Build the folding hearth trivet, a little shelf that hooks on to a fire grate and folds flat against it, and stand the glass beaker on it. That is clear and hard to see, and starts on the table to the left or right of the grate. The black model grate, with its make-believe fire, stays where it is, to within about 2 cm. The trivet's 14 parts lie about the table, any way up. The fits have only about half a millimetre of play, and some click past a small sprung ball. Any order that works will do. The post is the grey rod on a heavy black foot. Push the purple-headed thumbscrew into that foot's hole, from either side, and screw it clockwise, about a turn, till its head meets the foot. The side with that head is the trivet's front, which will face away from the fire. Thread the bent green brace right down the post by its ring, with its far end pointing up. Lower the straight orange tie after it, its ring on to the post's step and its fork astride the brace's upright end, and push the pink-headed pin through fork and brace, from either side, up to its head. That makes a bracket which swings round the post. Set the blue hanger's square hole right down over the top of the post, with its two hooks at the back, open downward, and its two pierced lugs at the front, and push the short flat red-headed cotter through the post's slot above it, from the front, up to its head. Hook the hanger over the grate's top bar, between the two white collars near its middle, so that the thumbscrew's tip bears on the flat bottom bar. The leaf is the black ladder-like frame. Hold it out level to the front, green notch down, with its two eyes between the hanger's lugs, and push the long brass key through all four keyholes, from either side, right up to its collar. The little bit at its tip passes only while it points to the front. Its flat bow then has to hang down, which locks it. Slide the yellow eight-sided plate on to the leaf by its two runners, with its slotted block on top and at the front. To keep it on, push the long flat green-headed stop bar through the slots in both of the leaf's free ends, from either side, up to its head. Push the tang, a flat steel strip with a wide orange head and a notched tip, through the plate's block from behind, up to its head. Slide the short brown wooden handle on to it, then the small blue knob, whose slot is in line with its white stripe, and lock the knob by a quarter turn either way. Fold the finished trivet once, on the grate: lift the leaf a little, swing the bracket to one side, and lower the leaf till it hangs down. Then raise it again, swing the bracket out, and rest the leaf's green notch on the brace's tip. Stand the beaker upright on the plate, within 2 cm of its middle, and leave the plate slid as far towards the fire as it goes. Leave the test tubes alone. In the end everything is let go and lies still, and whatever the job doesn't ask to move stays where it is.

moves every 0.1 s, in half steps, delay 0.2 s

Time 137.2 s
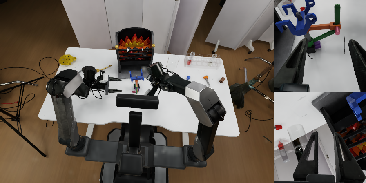C560 R528686379487575565419454536022 L481692371598519508505514401060

R523502510488528523500
R525502512488528523500
R525504512488528521500
R525506514488528521500
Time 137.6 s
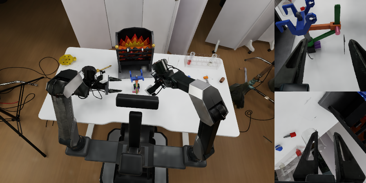C560 R532686380486578561437446555022 L481692371598519508505514401060

R523508514488528521500
R524510516488528521500
R524510518488528521500
R526512518488530521500
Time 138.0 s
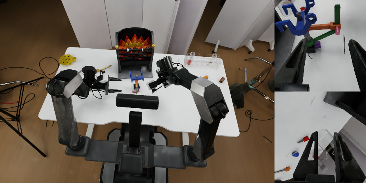C560 R538688383486582556461443573022 L481692371598519508505514401060

R526512520488530521500
R526514520488530521500
R526516522488530521500
R526516522488528521500
